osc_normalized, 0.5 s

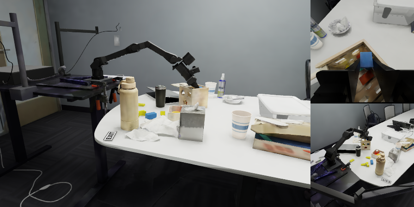R 660 140 142, 66 17 -73, 25 -97 1, 26. Camera 827 -1191 421, -31 91 -29, 95 33 0

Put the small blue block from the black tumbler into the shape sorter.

[-0.005, -0.003, -0.068, 0.004, 0.018, -0.003, 0.10]
